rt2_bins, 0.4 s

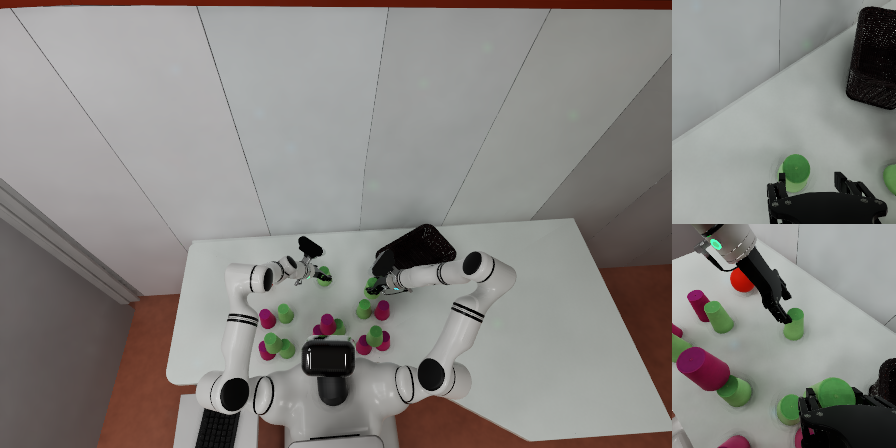R 383 -153 189, 33 38 -87, 76 -64 1, 46. L 472 31 127, 36 -32 -88, -66 -75 0, 61. Camera -153 -14 1431, 54 -2 -84, -6 -100 -2

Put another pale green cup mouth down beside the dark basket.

0 150 134 124 128 128 128 107 102 132 157 131 130 122 0
